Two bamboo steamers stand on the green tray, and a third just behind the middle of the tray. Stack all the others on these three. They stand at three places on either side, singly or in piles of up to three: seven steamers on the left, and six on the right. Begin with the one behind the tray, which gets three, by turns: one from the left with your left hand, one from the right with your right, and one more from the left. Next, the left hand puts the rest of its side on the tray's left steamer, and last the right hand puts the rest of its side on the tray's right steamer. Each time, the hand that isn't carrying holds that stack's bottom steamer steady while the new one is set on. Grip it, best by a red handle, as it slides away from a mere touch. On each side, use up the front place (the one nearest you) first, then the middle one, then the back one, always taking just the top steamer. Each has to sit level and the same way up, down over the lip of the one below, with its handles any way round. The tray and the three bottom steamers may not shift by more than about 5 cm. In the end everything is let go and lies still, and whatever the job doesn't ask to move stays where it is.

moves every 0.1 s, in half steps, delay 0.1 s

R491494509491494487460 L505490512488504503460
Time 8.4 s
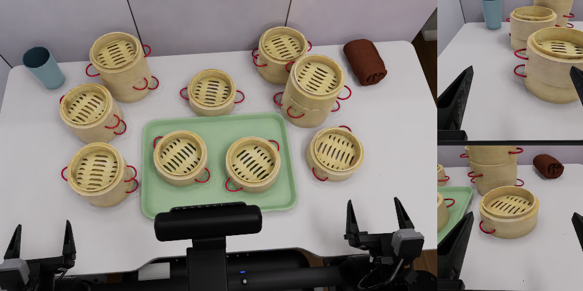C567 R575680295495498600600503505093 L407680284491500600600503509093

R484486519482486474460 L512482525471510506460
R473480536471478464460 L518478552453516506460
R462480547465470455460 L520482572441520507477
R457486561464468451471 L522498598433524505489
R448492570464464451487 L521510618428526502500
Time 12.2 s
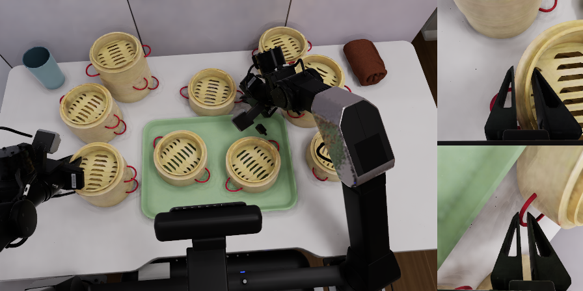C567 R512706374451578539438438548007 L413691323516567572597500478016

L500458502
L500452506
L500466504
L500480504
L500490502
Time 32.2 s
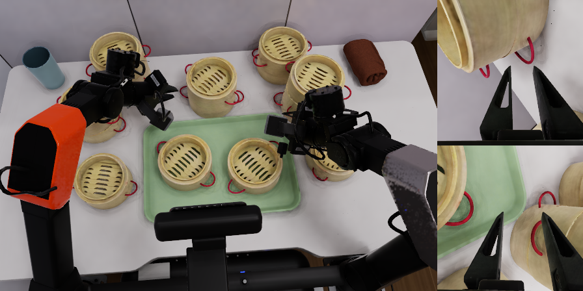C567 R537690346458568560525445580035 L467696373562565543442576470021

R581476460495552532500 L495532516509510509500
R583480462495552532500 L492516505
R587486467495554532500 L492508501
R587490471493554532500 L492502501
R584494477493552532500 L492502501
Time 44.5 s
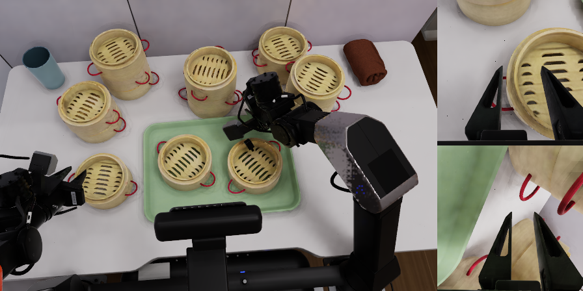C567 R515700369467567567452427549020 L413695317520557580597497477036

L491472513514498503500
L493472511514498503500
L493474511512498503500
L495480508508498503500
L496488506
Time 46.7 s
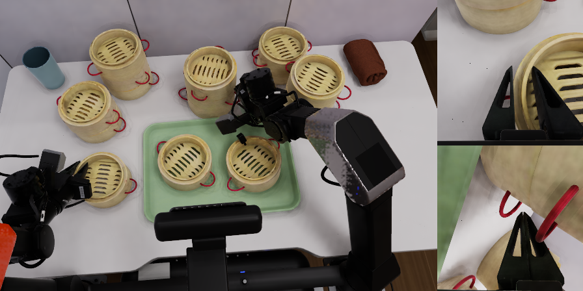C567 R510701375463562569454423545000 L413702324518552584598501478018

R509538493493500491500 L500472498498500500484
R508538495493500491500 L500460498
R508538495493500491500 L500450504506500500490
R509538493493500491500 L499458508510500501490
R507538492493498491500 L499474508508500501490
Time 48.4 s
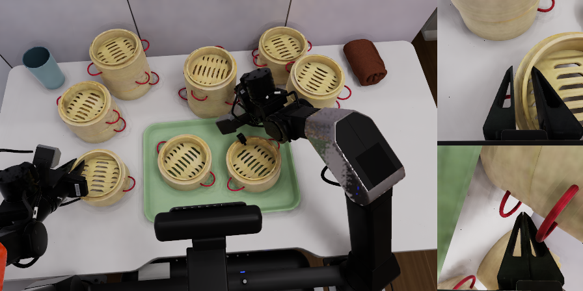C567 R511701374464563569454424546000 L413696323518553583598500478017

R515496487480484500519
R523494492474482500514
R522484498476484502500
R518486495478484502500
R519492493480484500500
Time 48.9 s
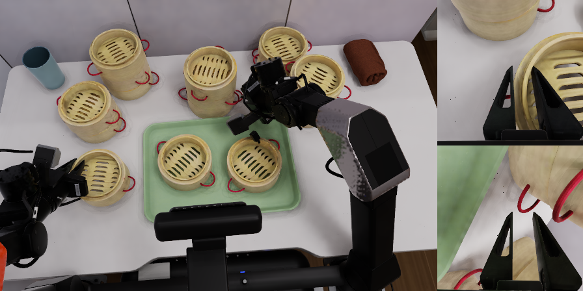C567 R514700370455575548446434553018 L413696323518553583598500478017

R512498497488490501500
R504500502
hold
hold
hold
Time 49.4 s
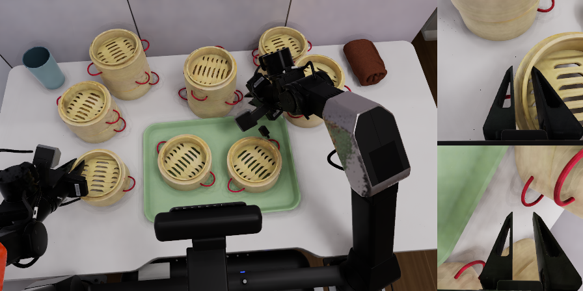C567 R516700370453577542445437554018 L413696323519553583598500478017

hold
hold
hold
R492510503498502500500
R483518507
R481526511
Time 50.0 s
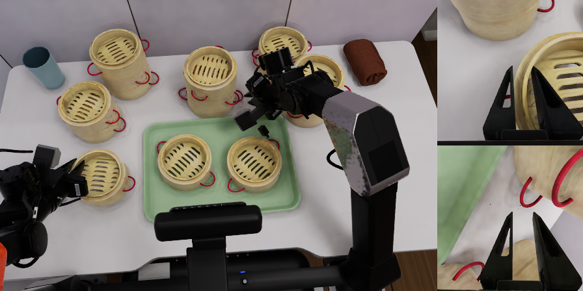C567 R515701371452577542445437554018 L413696323519553583598500478017

R481530511
R485528513
R485528513
R491518507500502498482
R498510502500502498482
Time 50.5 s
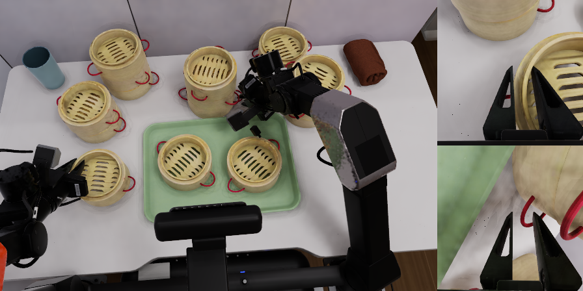C567 R511706373453578541445437555008 L413696323519553583598500478017

R502502498500502500493
R502500500500502500495
R502500498500500500495
R502500500500500500495
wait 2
L517478515
L536456533502502500490
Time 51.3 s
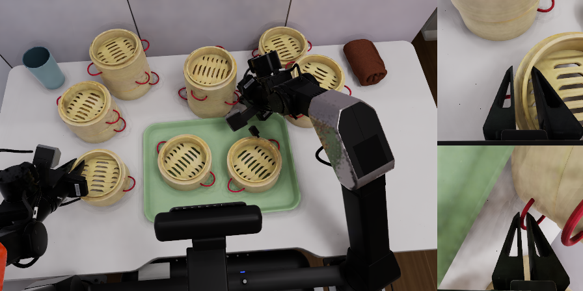C567 R511706373453577542445437554006 L414695323518554582598499479017

L560426555506506500490
L573416562506506500490
L581414567506508500490
L585420569506508500490
L585430573504506498490
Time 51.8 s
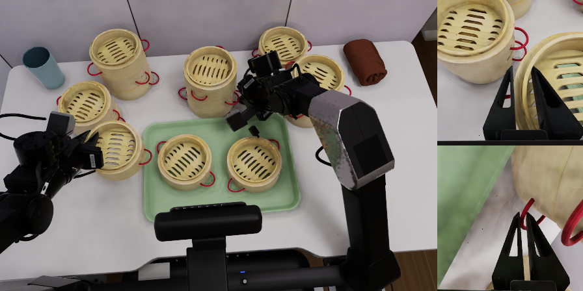C567 R511706373453577542445437554006 L427678336519551584597500478017

L588438575502506498490
L590446577502506500490
L592452580502506500490
L594462582502506500490
L596470584
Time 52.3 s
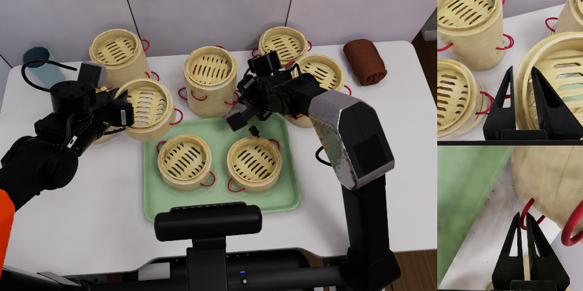C567 R511706373453577542445437554006 L448661355523547585597500474017

L600482586502504500490
L601492588502506500490
L601506588502506502490
L601516588
L588526575500504502490
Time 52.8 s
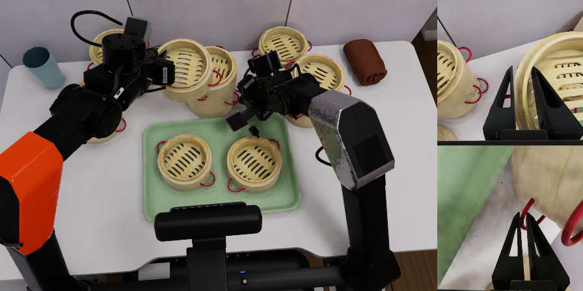C567 R511706373453577542445437554006 L468655373526543586596500471017

L577532562
L543532536
L521518516
L504508502
L502496502
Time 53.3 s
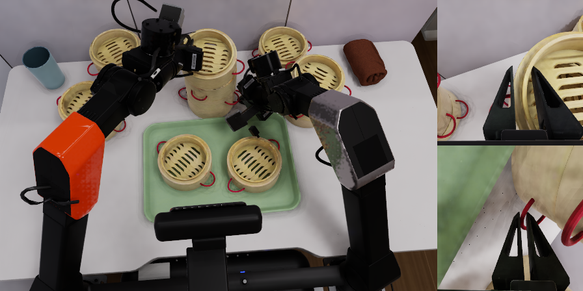C567 R511706373453577542445437554006 L479660382527545585595500469017

L500494502
L500496500
hold
hold
L502506502
L504512506
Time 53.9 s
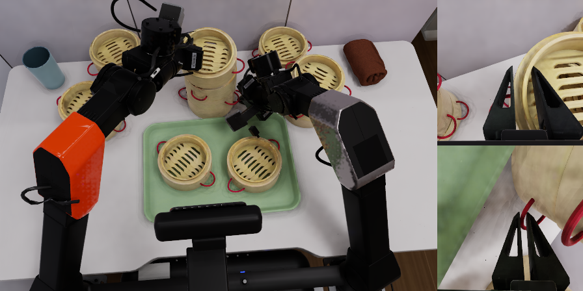C567 R511706373453577542445437554006 L479659383527544586595500470017

L503516508
L502524506
L502526506
L500526506
L501518510
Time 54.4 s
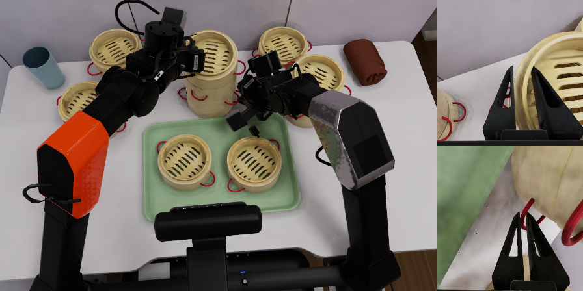C567 R511706373453577542445437554006 L480663384527544586595500470017

L501514514496500502490
L503514516490500503490
L503516518488500503490
L501518512488500503490
L500522506490500503490
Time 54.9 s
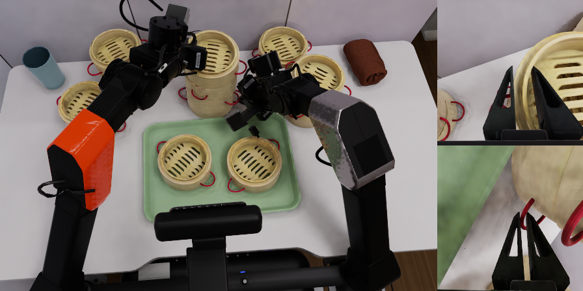C567 R511706373453577542445437554006 L481664386526550583595500470017

L498518504494500502490
L498514504
L498510504
L498508504
L498510504
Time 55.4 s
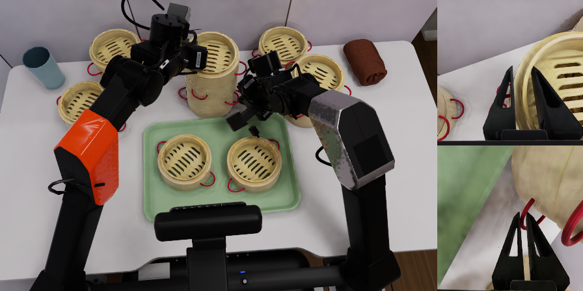C567 R511706373453577542445437554006 L481665386526552582595500470017

L498510504
L498508502
L498508502
L500506502
L500506502
L500506500
L498504500
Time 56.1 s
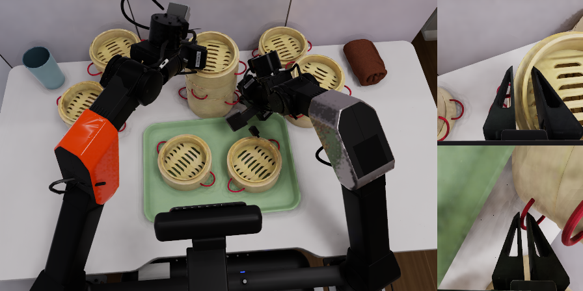C567 R511706373453577542445437554006 L481665386526552582595500469017

L500504500
L500502500498500502520
L500498500500500500520
L497480486502500498517
L488456469506500498500
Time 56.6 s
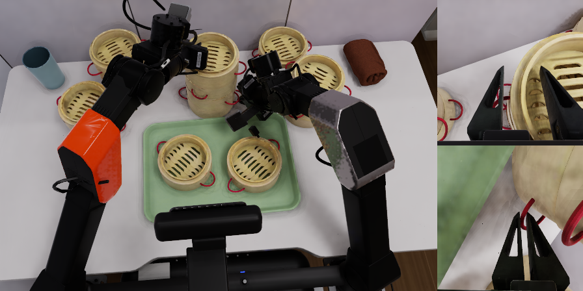C567 R511706373453577542445437554006 L481667387526552581595500470036

R500498500500500500516 L484436455508500499500
R500496500500500500517 L486420451512500495500
R500492498500500500513 L470426453510500495500
R502488498 L451442458506498496500
R511474491 L414468465500492498500
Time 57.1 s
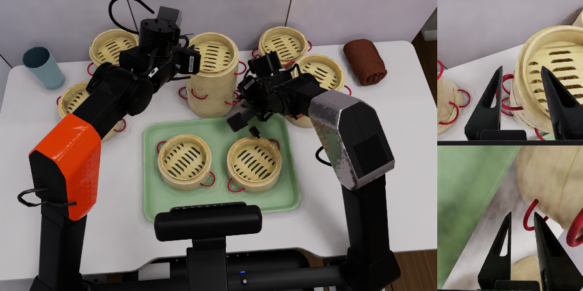C567 R511707372453579541444438555020 L475659378525550583596500471036

R519456485 L384486471496488500500
R522444474504502502500 L368500471494486500500
R519440461506502502500 L368502471494486500500
R508434430508504505500 L372508468494486500500
R497424406511506507500 L374512468496486502500
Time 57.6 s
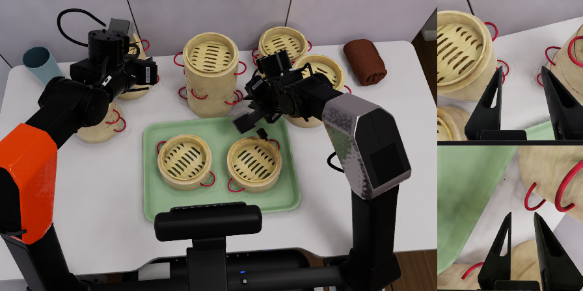C567 R516699365455579542446438558020 L448665372517557581598499480036

R471422385513504507500 L376518466496486502500
R459422384515504507500 L376522466494486502500
R443440381515502509500 L378524466494486502500
R441456383513502509500 L378524466494486502500
R439484381511502507500 L382526467494488502500
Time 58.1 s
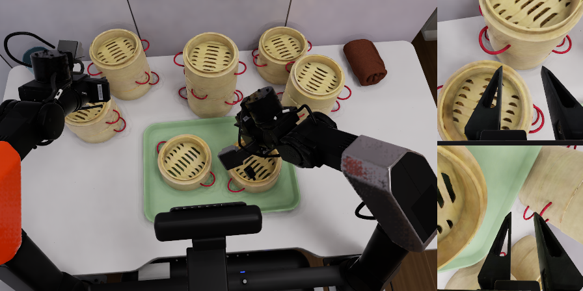C567 R505687337454573551452431555020 L419675365508563577600499490036

R441504383509502507500 L384526469494488502500
R453536386508500505500 L406518474496488502500
R466560395508502503500 L425512480498490502500
R484566419 L463498491
R493562441502500500500 L484490497
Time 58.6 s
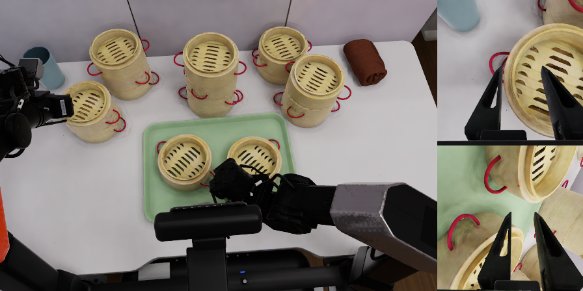C567 R495695311453567557458426552020 L399682360501568574600500498036

R498536474 L500486500
R499516488 L502486500
L502486500
L502488500
R496498502 L502492500
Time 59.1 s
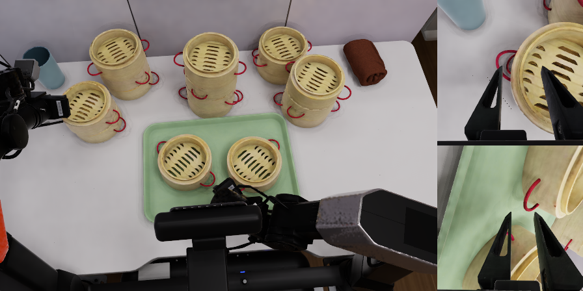C567 R495700308454567558457426552020 L399681359501567574600500498036

R496498502 L502494502
hold
hold
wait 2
R497506510502494500500 L499524510
R494512520502486500500 L500548520
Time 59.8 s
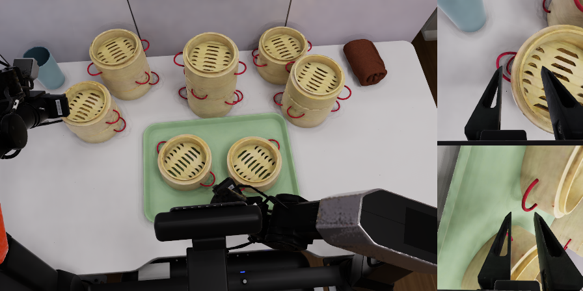C567 R494699309452565558458424550020 L399680360501565576600501498036

R494520524500488500500 L502568522
R494524524498494498500 L503578518494500498500
R488526519 L503550510
R487526515 L502526502
R491520507498498498479 L502508500498500500464
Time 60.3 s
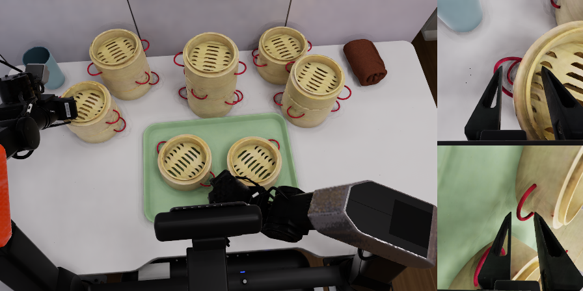C567 R492703314449566555455425548020 L399692364501566575600501498036

R498512502498498498479 L502504500500500500464
R500504498500500500491 L504504500500500500478
R502502498500500500495 L502502500500500500485
R500502498498500500495 L502486500498500500485
R500502498498500500495 L502470500498500500485
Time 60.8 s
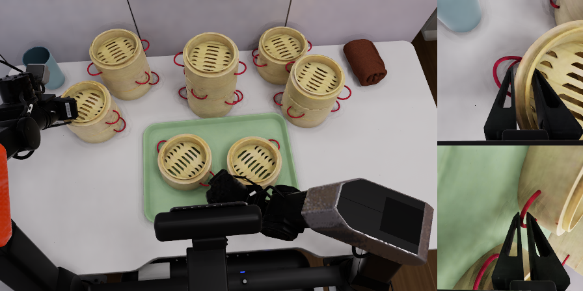C567 R492704314449566555455425547006 L399692364502567574600500497016

L500458502
L500450506
L500462504
L500478504
L500490502
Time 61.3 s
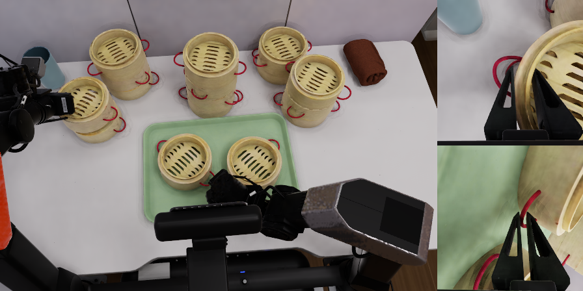C567 R492704314449566555455425548006 L399686364502568573600500497016

L498494502
L498492502
L500492502
L500492502
L498494502
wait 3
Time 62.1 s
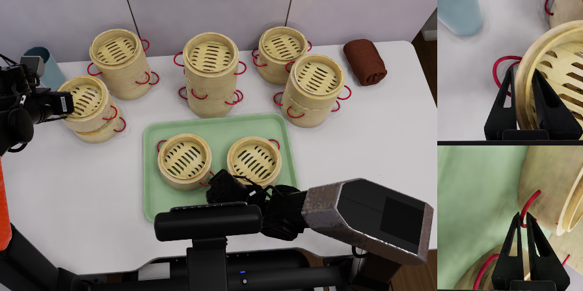C567 R491704314449566555455425548006 L399685364502567574600500497016

hold
L527496488502504500490
L554490474504508498490
L590484459504516498490
L604478450504520498490
L611474447506522498490
L611476445506522498490
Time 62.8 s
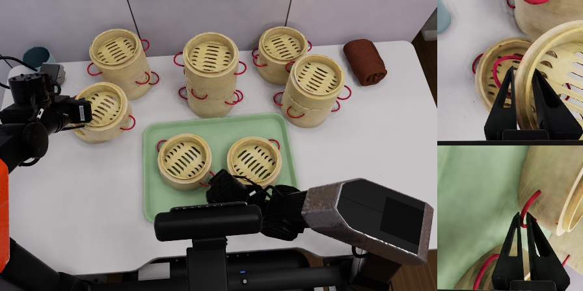C567 R491704314448566555455425548006 L418682356511565575599500486016

L611480443506522498490
L613484443506522498490
L613490443506522498490
L615496443506522498490
L615506443504524498490
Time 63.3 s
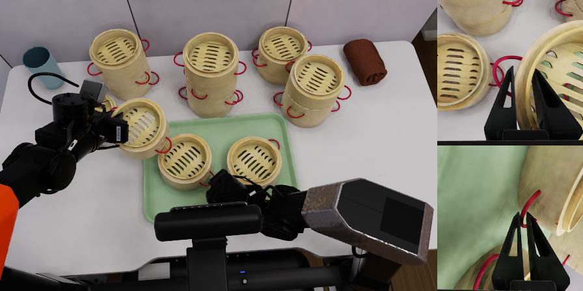C567 R491704314448566555455425548006 L443678343523561576596500471016

L613512445504524498490
L594518455504520498490
L577520462502516500490
L542518477498510502490
L519514489
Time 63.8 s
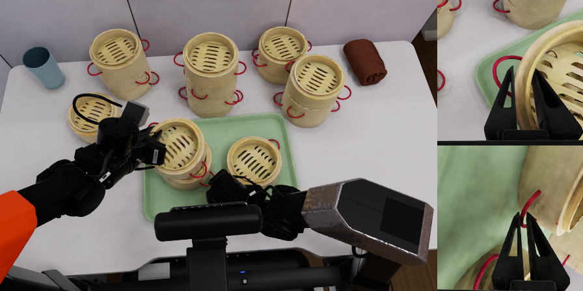C567 R491704314448566555455425548006 L462680335534558574591500459016

L502510498
L500506500
L500506500
L500506498
L500506498
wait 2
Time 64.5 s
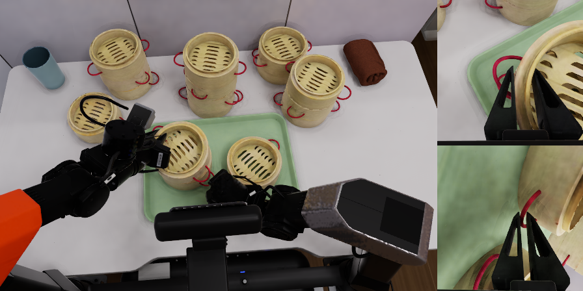C567 R491704314448566555455425548006 L464681334534559573590500457016

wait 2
L500514502
L502528502
L500532502
L500530502
L501520508
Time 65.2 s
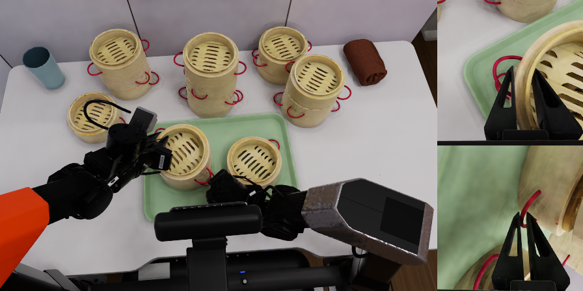C567 R491704314448566555455425548006 L464686334535559573590500457016

L503512514496498502490
L503510514492498505490
L505510516490498505490
L501510510490498505490
L498512502490498505490
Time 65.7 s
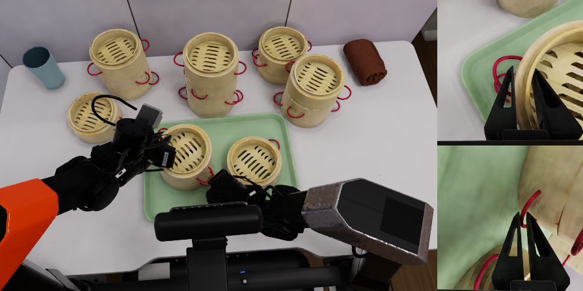C567 R492704314449566555455425548006 L465688336533564570590500457016

L496508500494500504490
L498504500
hold
hold
hold
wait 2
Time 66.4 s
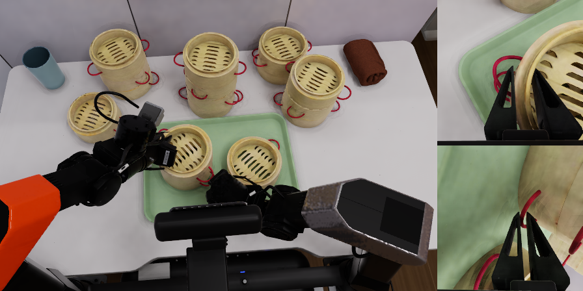C567 R492704314449566555455425548006 L465689336532566568590500457016

hold
L498498500500498500522
L498494500500498500522
L494472494500500500517
L493448487
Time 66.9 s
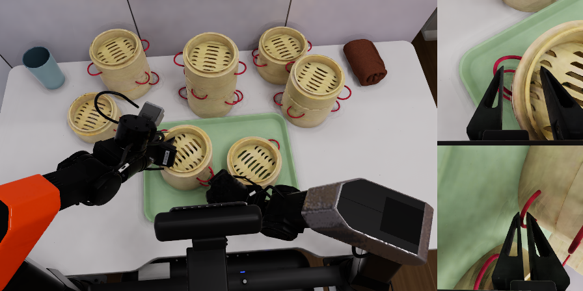C567 R492704314449566555455425548006 L465689336532567567590500457035

L487432489
L481430492504498496500
L443458514502490498500
L411482535502484498500
L384508549502480500500
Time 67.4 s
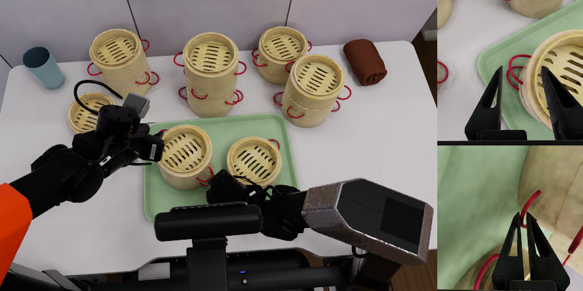C567 R492704314449566555455425548006 L457678336530567568592500460036

L375522552500480500500
L373534552500478500500
L373540552500478500500
L376546550498480500500
L374548550496480500500
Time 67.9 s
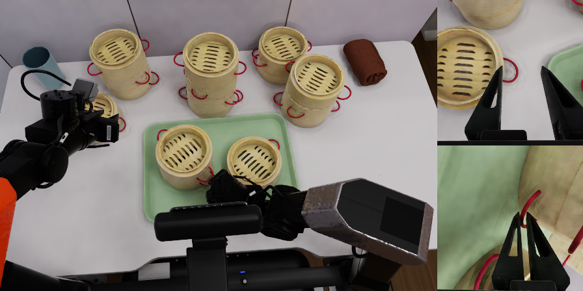C567 R492704314449566555455425548006 L426684350519565574597500475036

L376546550496480500500
L378544548496480502500
L400530542498484502500
L423524534500488500500
L460514519
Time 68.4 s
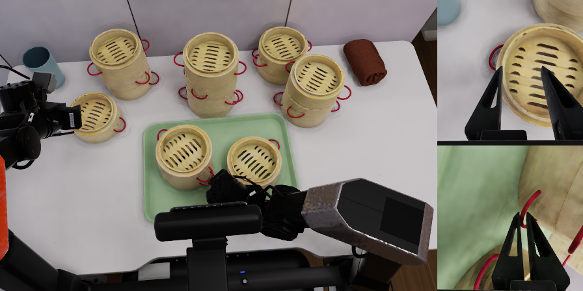C567 R492704314449566555455425548006 L402692360509566574599500489036

L483506507
hold
hold
hold
L503522510
L506546521
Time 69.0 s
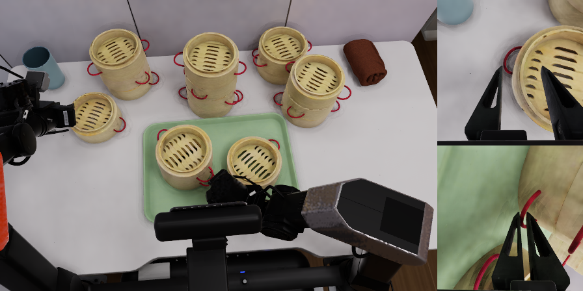C567 R492704314449566555455425548006 L399692361508566575599500490036

L508566521
L511576517492502499500
L509550509494502500465
L508528501496502500465
L506510498498500500478
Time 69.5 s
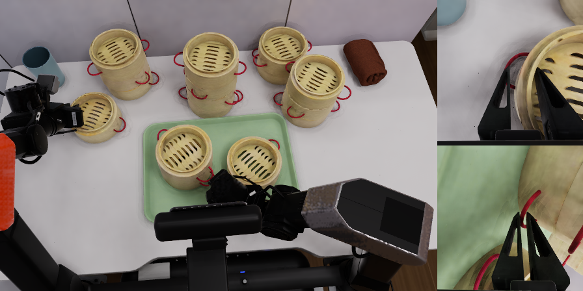C567 R492704314449566555455425548006 L400703366508566575599500489016

L506506496498500500486
L506490496498500500486
L504474496498500500486
L504464496
L504454502
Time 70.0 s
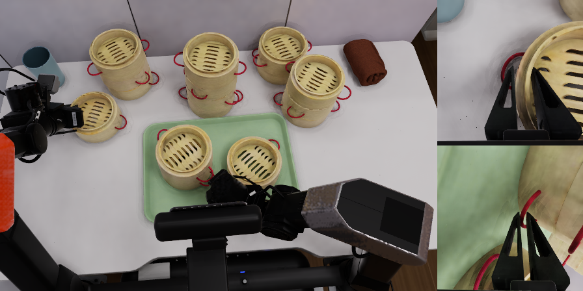C567 R492704314449566555455425548006 L400701364508569572599500489016

L504462506
L504476506
L504490504
L504492502
L504492504
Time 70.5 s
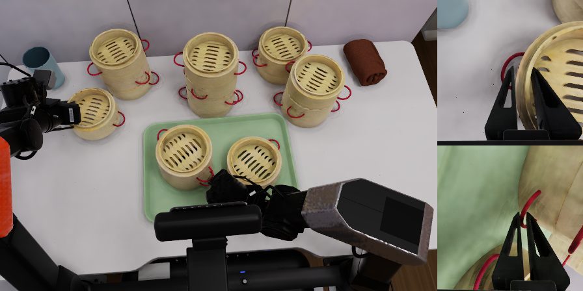C567 R491704314449566555455425548006 L400698365508568573599500489016

L504492504
L502494502
L500496500
hold
hold
hold
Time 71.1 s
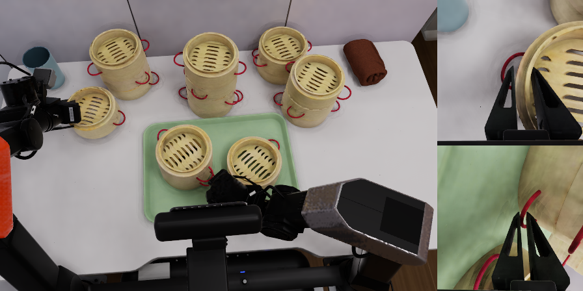C567 R491704314449566555455425548006 L400697365508567574599500489016

hold
L519480489500504500490
L536462479502506500490
L559434469504510498490
L571420462506512498490
L582416456508514499490
L584414456508514501490
